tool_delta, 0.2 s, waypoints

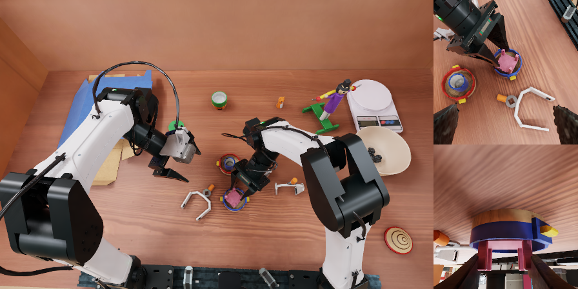R 34 709 188, -47 76 -46, 70 0 -72, 40. L -92 566 222, 67 70 -26, -36 0 -93, 78. Camera 752, -4 90 44, 100 4 0

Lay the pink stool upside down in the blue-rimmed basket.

R502504503498499502489 L500500500500500500499
